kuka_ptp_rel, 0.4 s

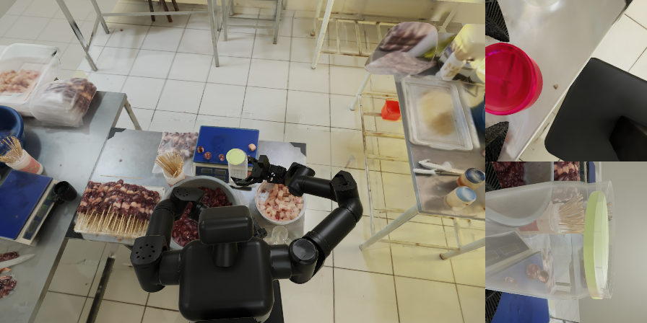R joints 99 -129 -64 -95 -71 -20 16, 502 -21 199, 35 89 -29, 93 -36 0, 90. L joints -69 2 -118 -115 -18 58 -69, 188 -97 5, 0 1 -100, -43 90 1, 94. Camera -180 -44 1427, 51 -2 -86, -6 -100 -1

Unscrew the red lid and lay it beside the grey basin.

R: GRIP(49.2)
L: PTP_REL {A1 0.18, A2 0.11, A3 0.11, A4 0.05, A5 -0.54, A6 -0.14, A7 -0.36}
L: GRIP(94.6)
